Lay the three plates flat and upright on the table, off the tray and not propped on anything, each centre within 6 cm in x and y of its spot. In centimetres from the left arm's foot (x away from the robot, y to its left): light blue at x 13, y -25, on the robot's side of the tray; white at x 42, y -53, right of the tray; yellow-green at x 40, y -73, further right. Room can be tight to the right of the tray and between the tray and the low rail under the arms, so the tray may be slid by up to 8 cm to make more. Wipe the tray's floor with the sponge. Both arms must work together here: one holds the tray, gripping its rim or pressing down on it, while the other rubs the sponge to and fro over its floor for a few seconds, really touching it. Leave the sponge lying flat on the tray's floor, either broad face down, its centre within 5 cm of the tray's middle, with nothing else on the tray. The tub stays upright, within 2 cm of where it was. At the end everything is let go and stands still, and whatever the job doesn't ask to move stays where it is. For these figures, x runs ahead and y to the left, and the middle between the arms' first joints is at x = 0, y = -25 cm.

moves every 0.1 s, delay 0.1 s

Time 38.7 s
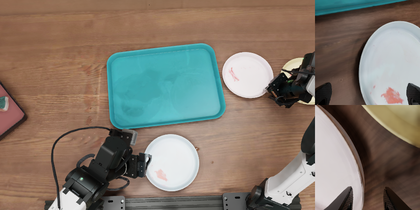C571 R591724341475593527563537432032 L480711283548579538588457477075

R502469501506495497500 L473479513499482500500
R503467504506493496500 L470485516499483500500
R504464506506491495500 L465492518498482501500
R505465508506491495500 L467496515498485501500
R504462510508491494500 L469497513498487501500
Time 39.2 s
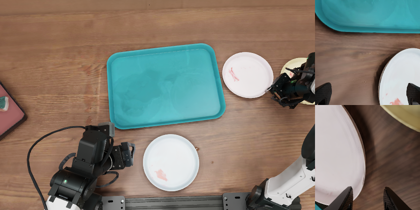C571 R590720338473593523568536436032 L466706289536581547591458503075

R501462508507490494500 L467498513497487500500
R500464508507491495500 L471498512497489500500
R497466509507490494500 L470498513497489500500
R493468507506490494500 L468497514497488500500
R492469507506490494500 L470498513498489500500
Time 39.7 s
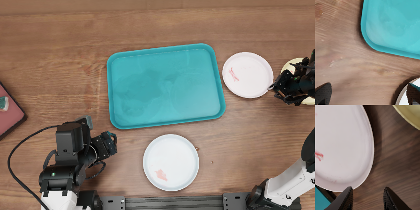C571 R590715338472594521574535443032 L452705294523583550588460526075

R488471508506489493500 L469497514498488500500
R486473507506489493500 L466497516498487501500
R487475506506490493500 L468496517499488501500
R487476506506490494500 L466497516499487501500
R486478505505490494500 L462497517498484502500
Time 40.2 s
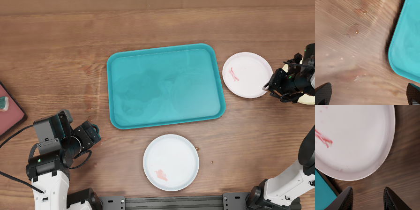C571 R585712338472594518582533453032 L438705299513586549581462545075

R487480504504491494500 L464497516498485502500
R486480504505490494500 L462497515498484503500
R485479504505490494500 L459498515497482502500
R486479504505491494500 L461497515498482502500
R485480503504490494500 L459498514498481502500
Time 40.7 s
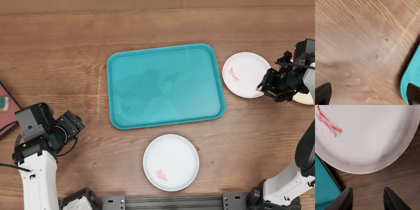C571 R578711337473595515588531463032 L423704306502589546570466563075

R485481502504490494500 L457499514497480502500
R486480503505491494500 L460499513497481502500
R485479504505490494500 L459499513497480503500
R484480503505490494500 L456499513497479503500
R486481503505491495500 L458499512497480503500
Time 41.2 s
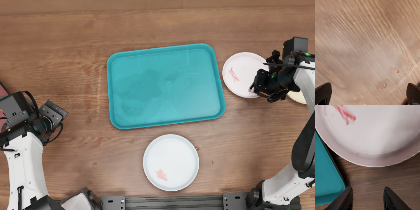C571 R572710336474596511592528472032 L411704311492590542557469576075

R486480504505491495500 L457499512497480502500
R485479503505490495500 L455499512497479502500
R486479504505490495500 L459500511497480502500
R485479506506490495500 L458502509496479502500
R485479506506490494500 L457502509495478502500
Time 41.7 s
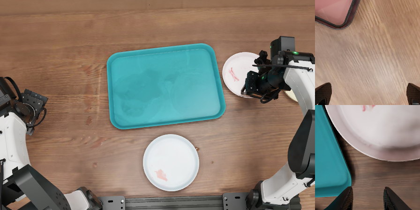C571 R566710335475597506595525483032 L394702319480591536537473589075

R486480506506491495500 L460502507495480502500
R485481506506491495500 L459503507495479502500
R485483506506490495500 L456502507495478502500
R486483506505491495500 L459503506496479502500
R486486506505490495500 L458504506496479502500
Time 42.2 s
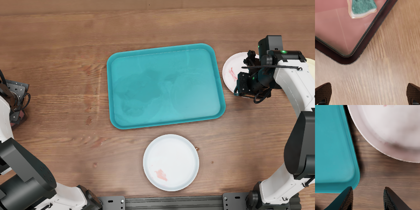C571 R560710334478597504597523493032 L381701324473592527519478596075

R486489506505490495500 L457504506495478502500
R487492505504491496500 L459504506495479502500
R488497506504491496500 L458509505495479502500
R489501506504491496500 L458511505496480503500
R490504506503492496500 L459514504496481503500
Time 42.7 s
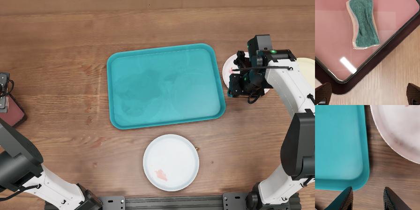C571 R555710334480598504598520504032 L366701330467593516497482598075

R492508503501494496500 L468520500496486502500
R495510502500496497500 L475522497497490501500
R496510501500497497500 L480523496497494501500
R496510499500498498500 L482521496498496501500
R496508498500498498500 L484518498498497501500
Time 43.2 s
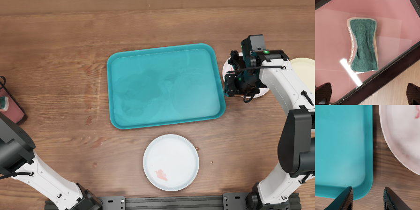C571 R553713336481598505598519510032 L357707332465593510486484598075

R497507498 L486516497498497501500
R497506498 L487515498498497501500
R496506498 L487515497498498501500
R496506498 L486515498499498502500
R496506498 L487515497
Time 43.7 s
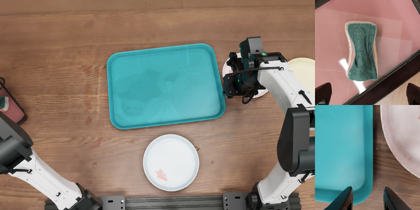C571 R553715336481598505598519510032 L355710333465593509484484598075

R497505498 L490514496
R497503498 L493513494497498500500
R497502498 L494513494497499500500
R497502498 L493512494497499500500
R497502498 L493511494497499500500
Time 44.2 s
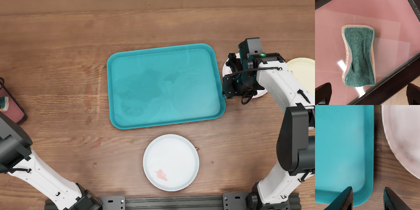C571 R552716336481598505598518511032 L353711333464593510484483597075

R499501499 L494511495497499500500
L495508496
L496503498
L497499499
L498499500
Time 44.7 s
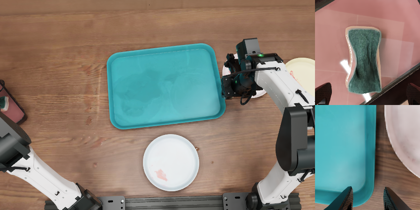C571 R552717336483598504598517512032 L352714332464593507483486598075

hold
hold
hold
R500504500 L498505500
R501508501 L496511499
R502515501 L495520497499501499500
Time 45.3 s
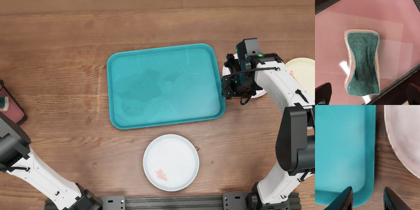C571 R552717336483598505598517512032 L351714332463593508483485597075

R502518500 L495526495497501497500
R502515499 L499526494497501496500
R502512499 L500523496497501497500
R501510500 L499516499
R501510500 L500514500499502498500
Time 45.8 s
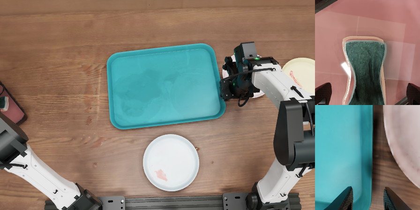C571 R552723336483598505598517512032 L348721332464593507484487598075

R500509499 L500514499499502497500
R500508499 L499513499
R500508500 L499511501
R500508500 L499510503
R499507499 L500509503
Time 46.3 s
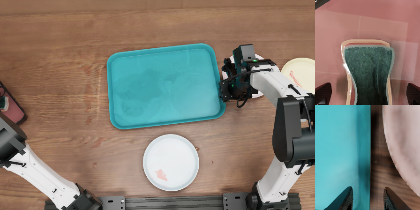C571 R552726337483598505598517512032 L347726331464593505484489598075

R500504499 L501506502
R500502499 L502504502
L503502502
L503502502
L503502502
L503502502
L503502502
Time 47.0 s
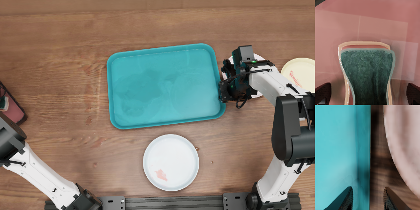C571 R551727336483598504598517512032 L346727331465593505485489598075

L503502501
L502502501
L501502500
hold
hold
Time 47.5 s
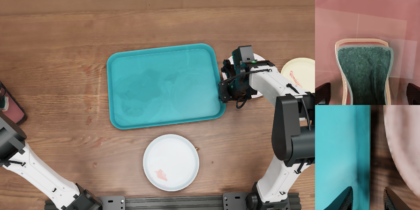C571 R551727336483598504598517512032 L347728332466594507485488598075

hold
hold
R500500500500500500469 L500500500499500500460
R500500500500500500469 L500500499499500500460
R500500500500500500489 L500500500500500500473
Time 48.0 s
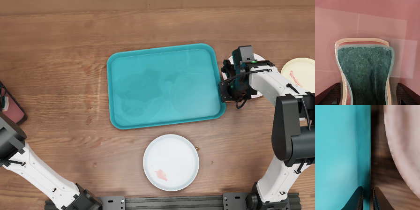C571 R551727336481598504598518511008 L347728331466594506485488598038

R501500500500500499493 L500499500500500500491
R501500500500500499493 L500499500500500500494
R501500500500500499493 L500499500500500500494
L500499500500500500494
L500487500502500502504
L500477501503500503500
L500477500503500503500
L500469500503500503500
L500462500503500503500
L500458501503500504500
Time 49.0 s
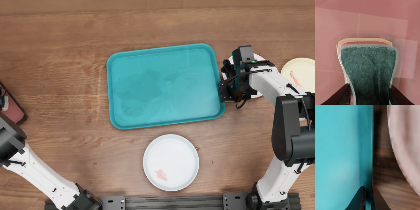C571 R551727336481598504598518511008 L347727331467594506485489598035

L496456504504500505500
L495457505505500505500
L496460505505500505500
L497463504504500505500
L497464504504500504500
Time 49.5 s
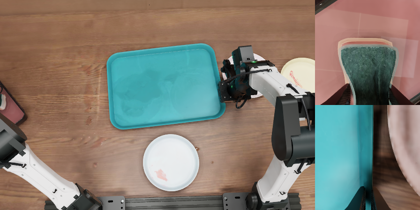C571 R551727336481598504598518511008 L347722331467594505485489598035

L497463504504500504500
L496464504504500505500
L497467504504500505500
L497470504504500505500
L498471503504500504500
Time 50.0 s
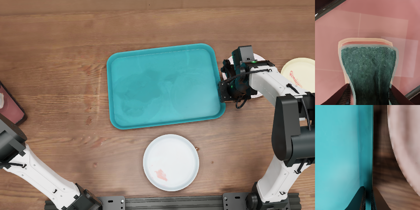C571 R551727336481598504598518511008 L347719331467594505485489598035

L497472503504500504500
L497472503504500504500
L497475504504500504500
L498483502503500503500
L500494500
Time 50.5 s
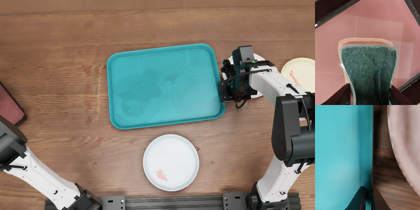C571 R551727336481598504598518511008 L346712332464593509485485598035

L501503499
L502506499
L502506499
L502506499
L501506499
L502506499
L502506499
L502506499
L501504499
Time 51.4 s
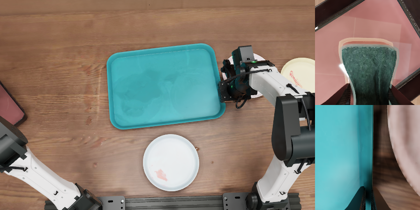C571 R551727336481598504598518511008 L346711332463592509486484598035

L500503500
L500503500
L500503500
L500503500
L500503499
L500502499
L500503500
L500502500
L514502503499505500500
L527502506499511500500
L539498508499516500500
L544484515501519501500
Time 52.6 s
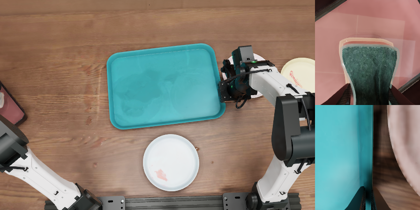C571 R551727336481598504598518511008 L351717331466594508489488599034

L540475518504519502500
L541477518504520502500
L543483516503520501500
L542487513502519500500
L542486514502520500500
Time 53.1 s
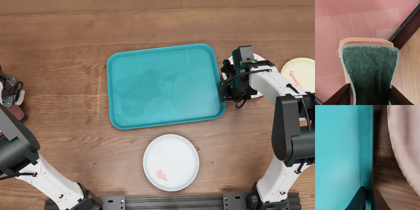C571 R551727336481598504598518511008 L368715335468594515513489599034

L543485515503520501500
L542484515503519501500
L543485515503520501500
L543486515503520500500
L542486514503519500500
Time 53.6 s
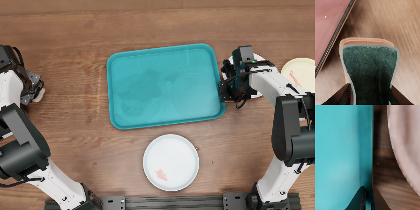C571 R551727336481598504598518511008 L385715339473594521536489593034

L543487514503519500500
L544486514504520500500
L542486514504519500500
L543487514503519499500
L544488514503519499500
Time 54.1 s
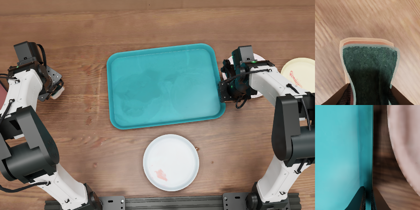C571 R551727336481598504598518511008 L402714344479594527557490582034

L543490513503519499500
L544491512503519499500
L545491513503520499500
L544490512503519499500
L545491513503519499500
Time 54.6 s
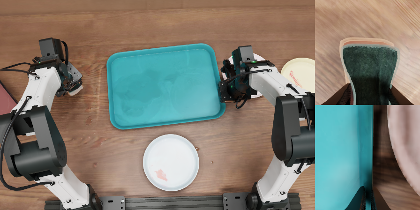C571 R551727336481598504598518511008 L420715348486594530576490564034

L545493512503519499500
L543495512503519499500
L544497512502519498500
L545500511501520498500
L544501512501519498500
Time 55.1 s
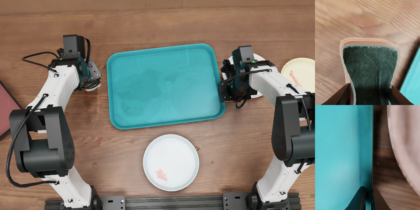C571 R551727336481598504598518511008 L435715351493594533588490547034

L546503514501519498500
L546501517501519498500
L545499519502518498500
L546498519502513498500
L546500518502508498500
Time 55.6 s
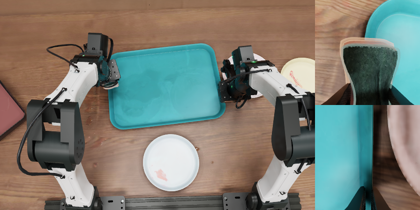C571 R551727336481598504598518511008 L452718355501595533596490526034

L545500516502504498500
L534499513
L523504511501498498500
L514508511502497498500
L511512510502497499500
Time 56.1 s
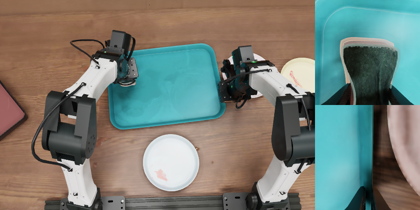C571 R551727336481598504598518511008 L466721358505594533597489519034

L511511508
L510510505
L508508505
L507508505
L507507504
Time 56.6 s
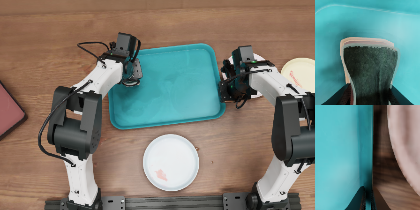C571 R551727336481598504598518511008 L469725359504594534597488520034

L508507504
L507507504
L506505503
L504503503
L504501503
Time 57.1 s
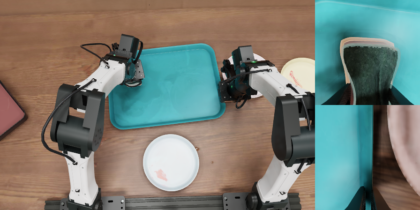C571 R551727336481598504598518511008 L470728360504594534597488521034

L504501503
L504501503
L504501503
L503501503
L503500503
L503500502
L503500502
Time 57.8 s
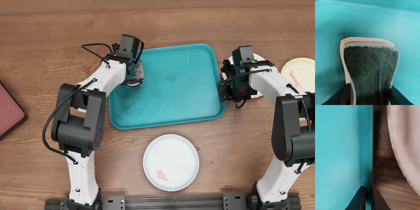C571 R551727336481598504598518511008 L470728360504594534597488522034

L502500501
L502499501
hold
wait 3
L515502501
L530505504
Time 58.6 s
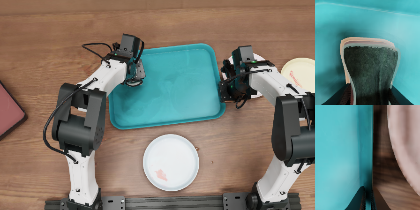C571 R551727336481598504598518511008 L471728361504594535597488522034

L529506502
L531507499
L535508497497499499500
L537508497497499499500
L543508496497499498500
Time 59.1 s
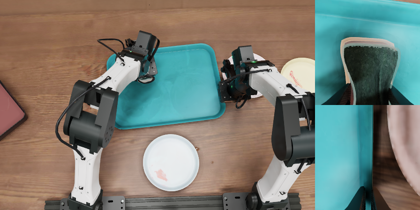C571 R551727336481598504598518511008 L484727365503593537597489520034

L543508495496499498500
L541508496496498499500
L542509497497498499500
L543509498497498499500
L538509497497498499500
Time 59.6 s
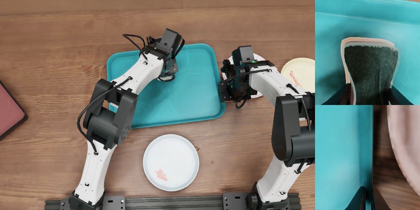C571 R551727336481598504598518511008 L500728366504593537597489519034

L539509497497498499500
L541510496497498499500
L530510495497499499500
L505510489
L481511483496499500500
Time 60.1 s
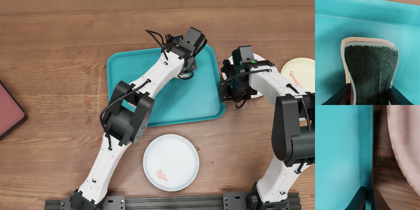C571 R551727336481598504598518511008 L515728368504593537597488520034

L464511478496499500500
L453509472494499502500
L454510474492499504500
L448513477492499505500
L444512478494499505500
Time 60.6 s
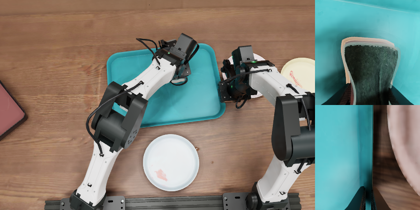C571 R551727336481598504598518511008 L510727364510592539597482519034

L442511479494498506500
L435513478494498507500
L435513478495498507500
L436512478495497508500
R503500501 L434513477494497509500
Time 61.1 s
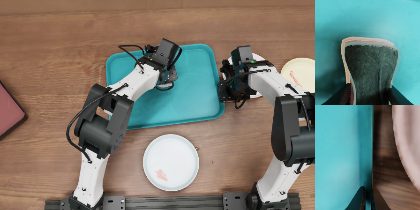C571 R550727336481598504598518512008 L498727359513592538596480517034

R503500501 L433513476495497508500
R503500501 L441512477495497508500
R503500501 L440513477494496508500
R503500500 L441512476495497508500
R502500500 L461512479495496507500
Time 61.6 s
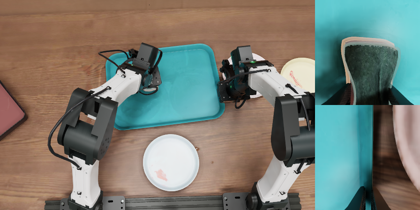C571 R550727336481598504598518512008 L485727355512591538597480516034

L482512482494496508500
L505512486495496507500
L519512490496496506500
L518512492496497504500
L530511491495499500500
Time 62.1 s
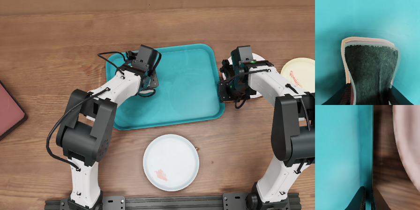C571 R550727336481598504598518512008 L483728354502592538597490521034

L542511491495500497500
L542510490495501496500
L547511487495501496500
L546511487494501497500
L538511488495500498500
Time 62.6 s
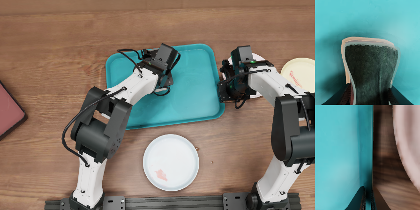C571 R550727336481598504598518512008 L495727355502592539597490521034

L538511489495500498500
L539511490495499498500
L531511491495499498500
L533511490496500498500
L533511489495501499500
